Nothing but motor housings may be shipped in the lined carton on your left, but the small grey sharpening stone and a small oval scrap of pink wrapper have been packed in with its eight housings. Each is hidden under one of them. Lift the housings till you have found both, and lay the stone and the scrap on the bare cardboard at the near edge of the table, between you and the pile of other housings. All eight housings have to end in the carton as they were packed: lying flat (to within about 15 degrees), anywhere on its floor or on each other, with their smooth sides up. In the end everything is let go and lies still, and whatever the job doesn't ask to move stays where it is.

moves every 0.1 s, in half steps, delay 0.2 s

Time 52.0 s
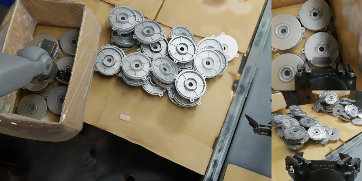C574 R599746306461557573588500547102e589716172 L425779344504598521595503469062e398629282

L500506500500500500477
L500502500500500500477
L502504498500500500484
L502504498500500500489
L502504498500500500489
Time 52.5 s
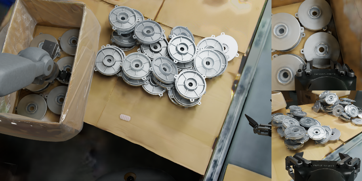C574 R599746306461557573588500547102e589716172 L425781344504598521595503469051e400630283

L502504498498500500489
L499480492
L499456488
L499444488
L499450488
L499474488
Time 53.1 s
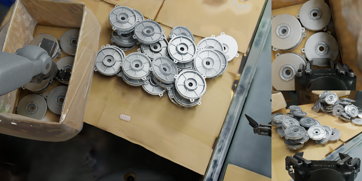C574 R599746306461557573588500547102e589716172 L425774343504598521595503469051e400626281

L501492494e506488497
L501502494e508496501
hold
hold
hold
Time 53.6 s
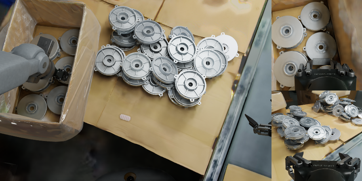C574 R599746306461557573588500547102e589716172 L425771342504598520595503469051e399620278

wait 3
L496480502504502500490
L494460503508502501490
L488428503514504503490
L486408499516506503490
L486386497522508504490
L489374493526508504490
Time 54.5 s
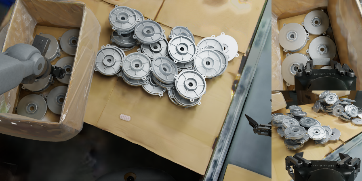C574 R599746306461557573588500547102e589716172 L423757343503596529594507466051e396612270

L518376476526510504490
L541386466524514504490
L581418444508518497490
L601446435495518494490e500472454
L616474433491518495490e511484485
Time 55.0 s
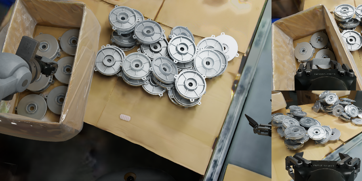C574 R599746306461557573588500547102e589716172 L429727338505588547590516460051e393595251

L623490435493518493490
L622504431491518495490
L620510433491516495490
L619528435491518495490
L615542435491518495490
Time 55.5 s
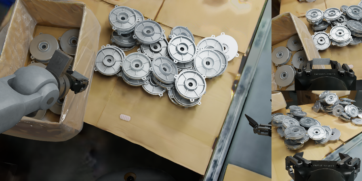C574 R599746306461557573588500547102e589716172 L459724322517590539584508446051e399592251

L605562438490516501490
L599574443489514507490e559550595
L590590448487514509490e550578608
L584598456487514507490
L575608463489512507490
